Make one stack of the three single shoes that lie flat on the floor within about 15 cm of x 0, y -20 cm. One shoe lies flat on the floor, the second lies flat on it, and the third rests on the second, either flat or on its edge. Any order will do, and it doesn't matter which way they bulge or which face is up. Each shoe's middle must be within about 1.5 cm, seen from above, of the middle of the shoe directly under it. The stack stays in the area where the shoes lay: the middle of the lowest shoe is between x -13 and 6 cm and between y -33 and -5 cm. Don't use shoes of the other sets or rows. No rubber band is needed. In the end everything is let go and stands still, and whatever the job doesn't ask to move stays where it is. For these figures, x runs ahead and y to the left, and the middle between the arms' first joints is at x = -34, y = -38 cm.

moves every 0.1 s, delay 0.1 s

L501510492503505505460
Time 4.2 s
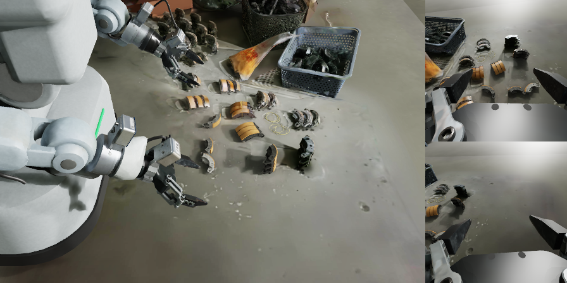C544 R497669390581557515517501401102e353594358 L494668494582557490486502401101e350594519

L502519485507510511460
L505521480508513512460
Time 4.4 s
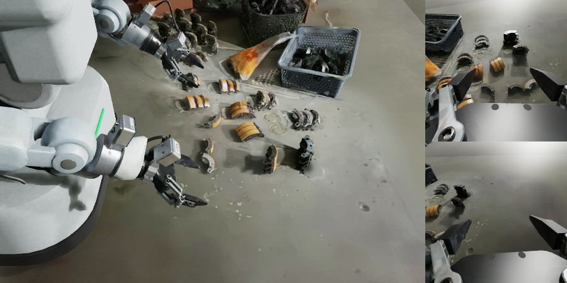C544 R497669390581557515517501401102e353594358 L494672493577562488482504402083e352595521

L506519479508513511478
L505521480508513512490
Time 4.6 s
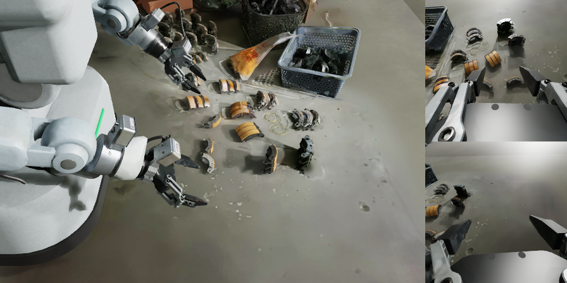C544 R497669390581557515517501401102e353594358 L494676489570570486472508404057e357599525

L505522479507513512500
L506521480508513512500
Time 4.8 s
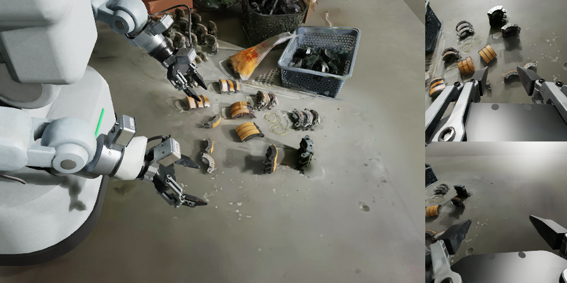C544 R497669390581557515517501401102e353594358 L495681485562577484463510408051e365604530

L505522480508513512500e641475615
L500529485513516515500e662464599
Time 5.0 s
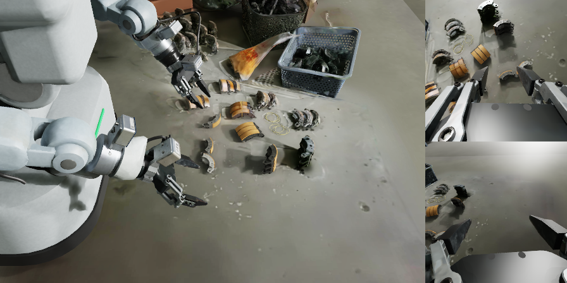C544 R497669390581557515517501401102e353594358 L497683479556580481457508410051e380605541

L496535491515517517500e660462561
L498536497517517517500e651461529
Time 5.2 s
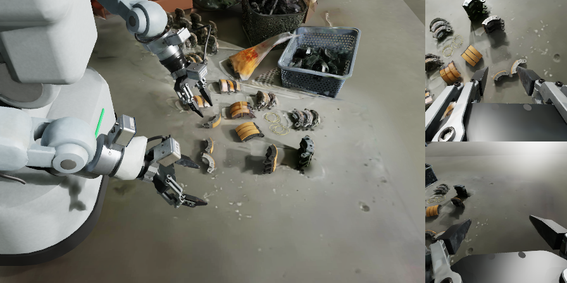C544 R497669390581557515517501401102e353594358 L497687473548585479449508415051e404601556

L501535499517518517500e644459506
L505534499517518517500e637458486
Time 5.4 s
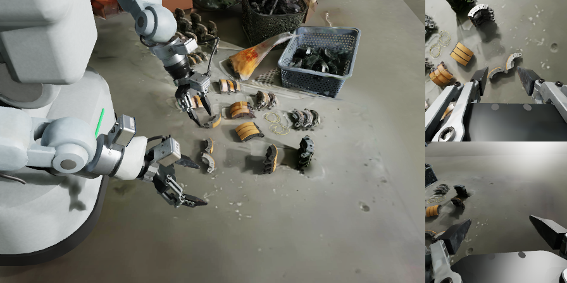C544 R497669390581557515517501401102e353594358 L495692469537590480440507420051e426597561

L509533499517518516500e630456468
L513529499516517513500e613458457
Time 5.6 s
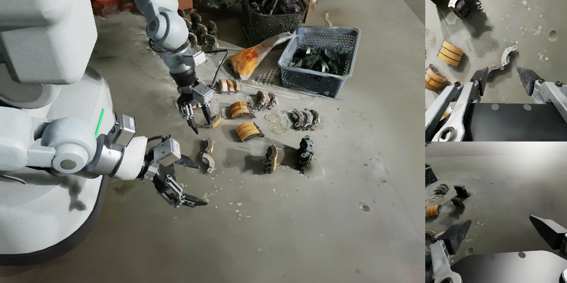C544 R497669390581557515517501401102e353594358 L494698466525595483432505427051e448591558

L516522501513514509500e586464455
L514515501509510506500
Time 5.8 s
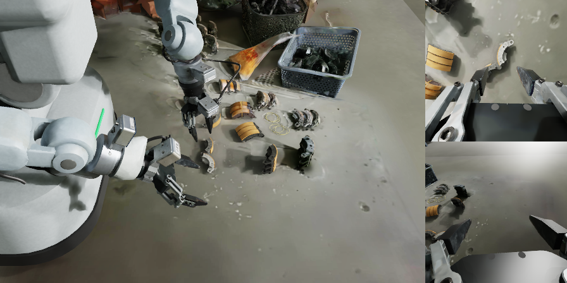C544 R497669390581557515517501401102e353594358 L495703464514598490424504435051e468585550

L506509502505505504500
L503508499503503503500
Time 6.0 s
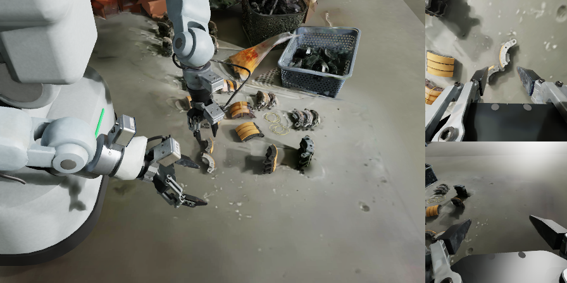C544 R497669390581557515517501401102e353594358 L497706464510599494420504440051e477580543

L501508498503503504500e522488478
L501507495503504504500e524487475
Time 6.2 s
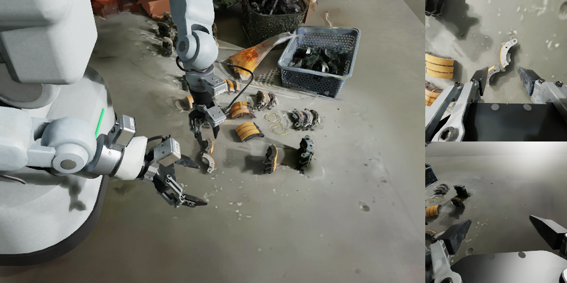C544 R497669390581557515517501401102e353594358 L497708464507600495419503442051e480579540

L505506498503504502500
L503507499503503503500
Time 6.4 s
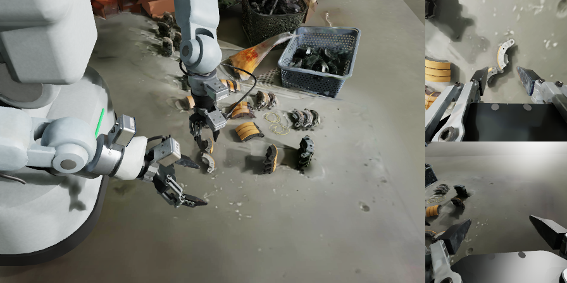C544 R497669390581557515517501401102e353594358 L497709462504600497417502444051e485577535

L501507498503503503500e517489477
L503506496502503503500e519486474
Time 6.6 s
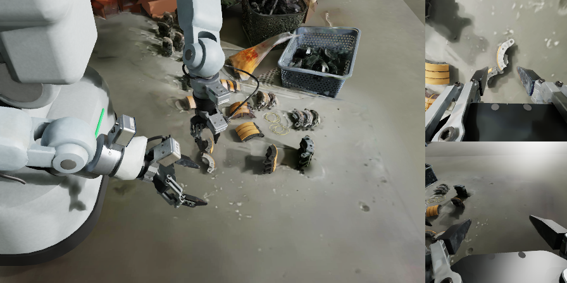C544 R497669390581557515517501401102e353594358 L497710462502600498416501446051e487576532

L504503499502503501500
L504501503
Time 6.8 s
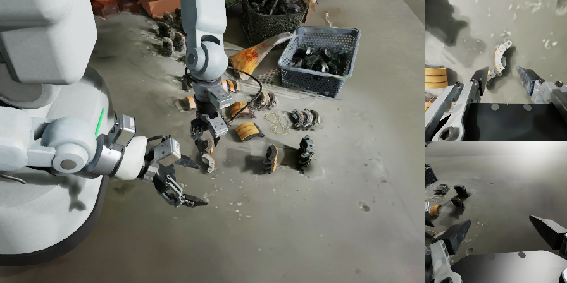C544 R497669390581557515517501401102e353594358 L497711460500600499415500448051e491574527

L500501502
Le503496497
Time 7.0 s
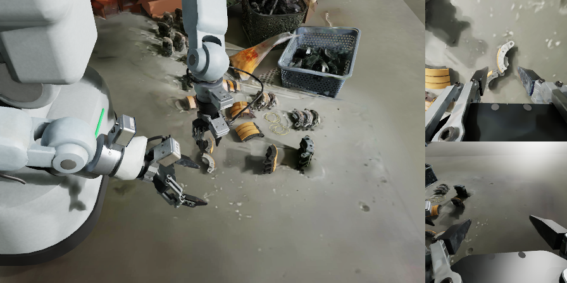C544 R497669390581557515517501401102e353594358 L498711461500600500414500448051e491573526

Le503496497
hold
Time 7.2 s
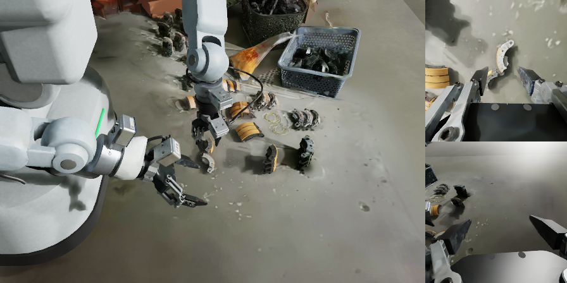C544 R497669390581557515517501401102e353594358 L498712461500600500414500448051e492573526

hold
hold
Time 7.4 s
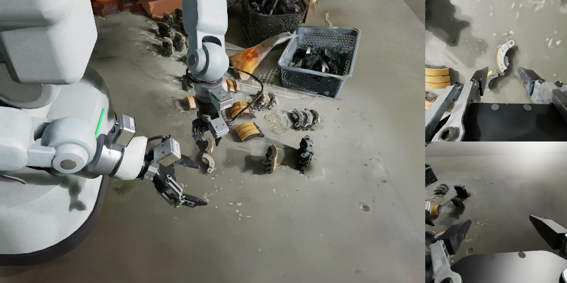C544 R497669390581557515517501401102e353594358 L498711461500600501414500448051e492572525

L500512498
L500525496
L499529498
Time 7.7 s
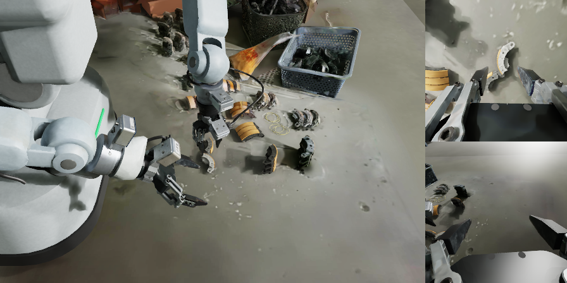C544 R497669390581557515517501401102e353594358 L498714460500600500414500448051e492574524

L499526500e506505477
L500519501e508498477
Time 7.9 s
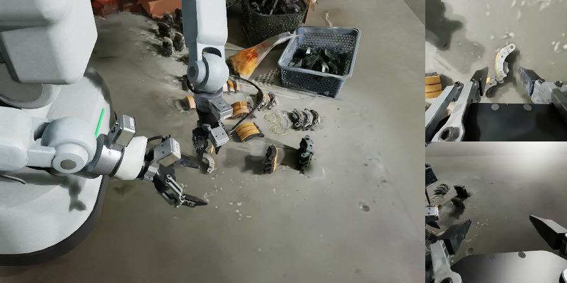C544 R497669390581557515517501401102e353594358 L498720459500600500415500448051e492577520

L502514503
L502508505500500500460
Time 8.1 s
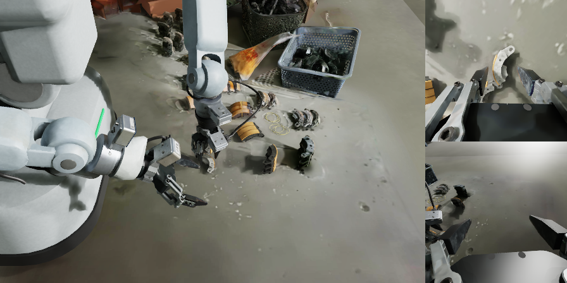C544 R497669390581557515517501401102e353594358 L498723459500600500414500448051e493577516

L500503502500500500460
L500501501500500500467
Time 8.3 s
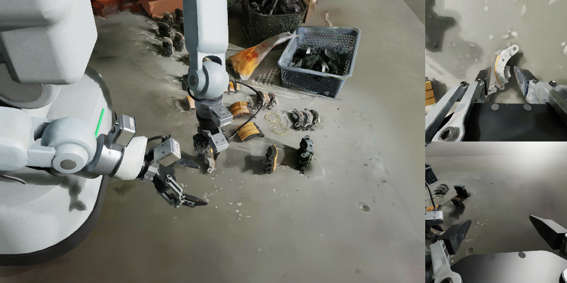C544 R497669390581557515517501401102e353594358 L498724460500600500414500448034e493577516

L500500501500500500482
L499500500500500500482
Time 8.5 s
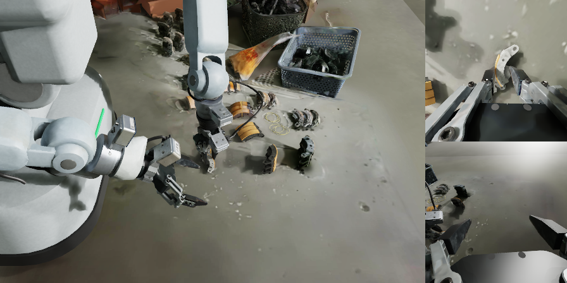C544 R497669390581557515517501401102e353594358 L498724460500600500414500448027e493577516

L499500500500500500482
L499488499
L500476498
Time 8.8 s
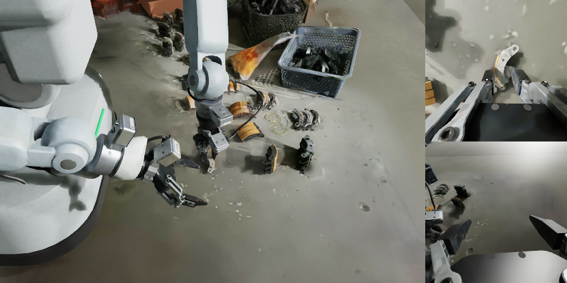C544 R497669390581557515517501401102e353594358 L498724460500600500414500448027e493577516

L501469503500508500490e513466499
L502469508499515500490e515459495
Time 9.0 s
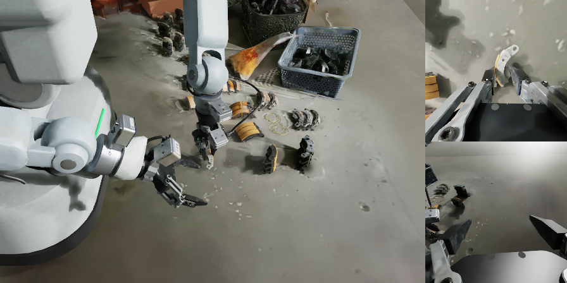C544 R497669390581557515517501401102e353594358 L497719460499600500414500449027e495573517

L502481522500518500490
L502492532501518500490
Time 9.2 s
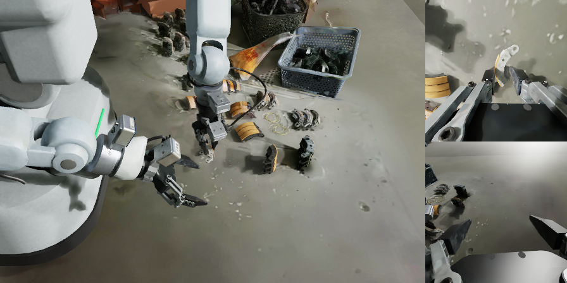C544 R497669390581557515517501401102e353594358 L498714462499600499408499460027e497565516

L501498537501518500490
L501499536501519500490
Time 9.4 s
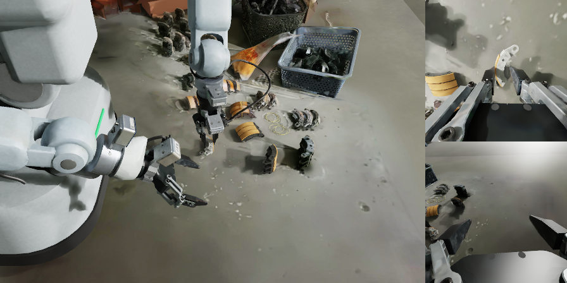C544 R497669390581557515517501401102e353594358 L498713468499600499404499473027e498561517

L501499536501519500490
L501500536501518500490
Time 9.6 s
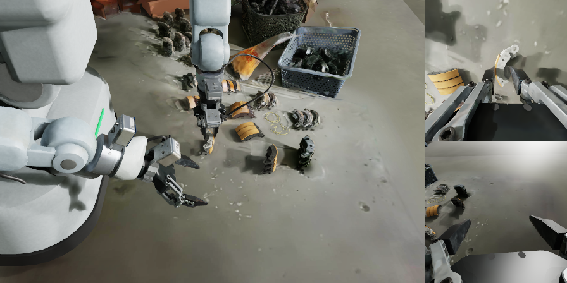C544 R497669390581557515517501401102e353594358 L498713475499600500401499486027e499557518

L501500537500518500490
L501500537500518500490
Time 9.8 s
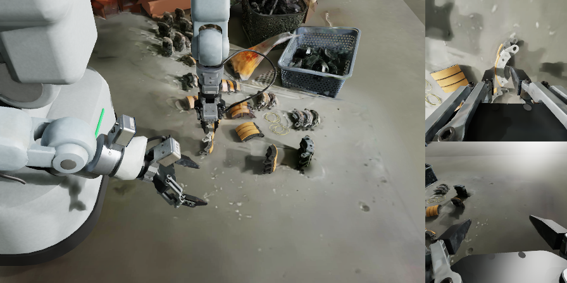C544 R497669390581557515517501401102e353594358 L498713482499600500400499500027e499554519

L501500538501518500490
L502500536501518500490e497492511
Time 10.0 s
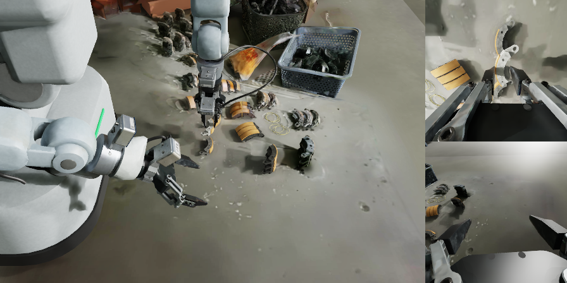C544 R497669390581557515517501401102e353594358 L498713489499600499401499513027e499552520

L502499523501510500490e496497512
L502499520500508499490
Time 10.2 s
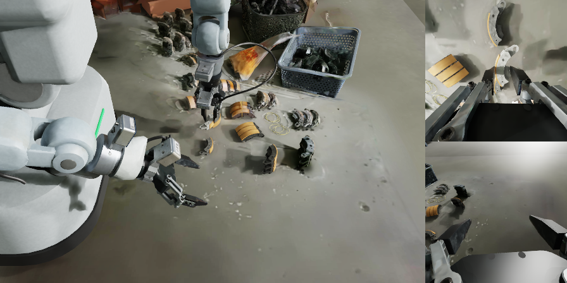C544 R497669390581557515517501401102e353594358 L498713495499600500403499525027e498551521

L502499518500512499490
L501500523501511500490
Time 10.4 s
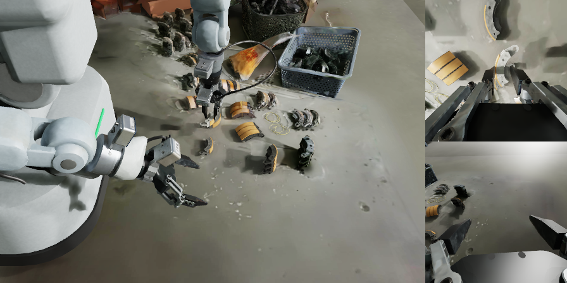C544 R497669390581557515517501401102e353594358 L498713498500600500405500531027e498550522

L501500514500506500490
L503500510500505500490e498499506
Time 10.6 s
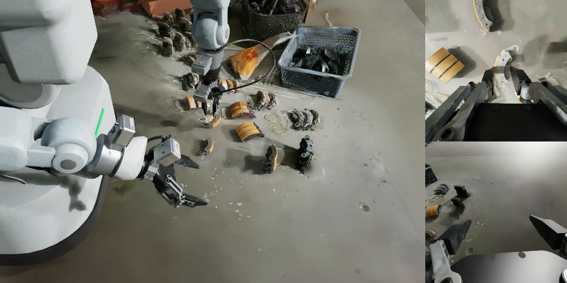C544 R497669390581557515517501401102e353594358 L498713502499600500407499538027e498549523

L502499510500506500490
L503499510500505499490
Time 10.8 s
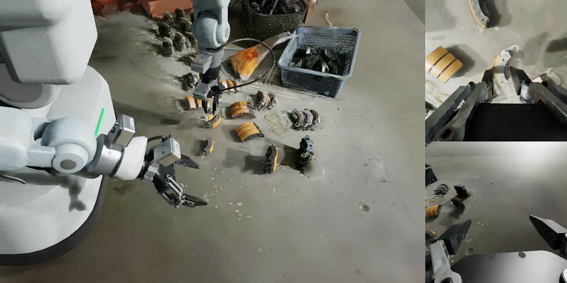C544 R497669390581557515517501401102e353594358 L498713504499600500409499541027e498549523

L502500508500504499490
L501500508500504500490
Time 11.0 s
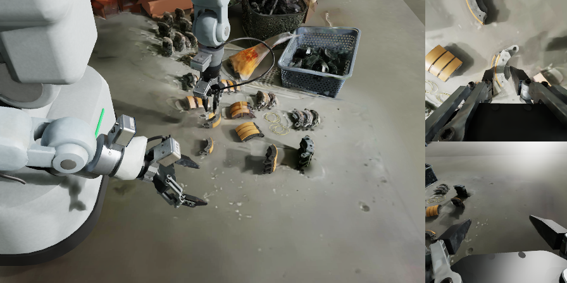C544 R497669390581557515517501401102e353594358 L498713506500600500410500544027e498549524

L501500508500504500490
L503499509500504500490
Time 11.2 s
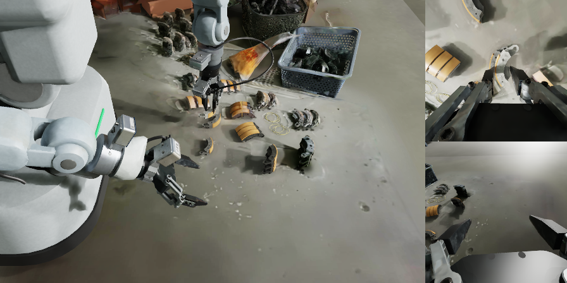C544 R497669390581557515517501401102e353594358 L498713507499600500412499547027e498549524

L503499507500504500490
L503499505
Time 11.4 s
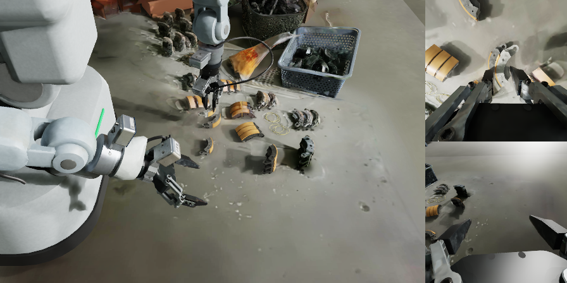C544 R497669390581557515517501401102e353594358 L498713509499600500413499550027e498549524

L502500502
L501500500
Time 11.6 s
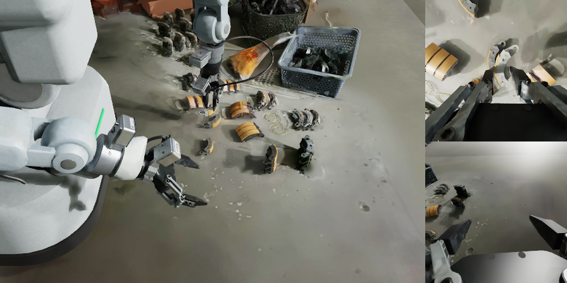C544 R497669390581557515517501401102e353594358 L498713510499600500414499550027e498548524

L501499499
L501499499
hold
L505504497500499499490
L508507495
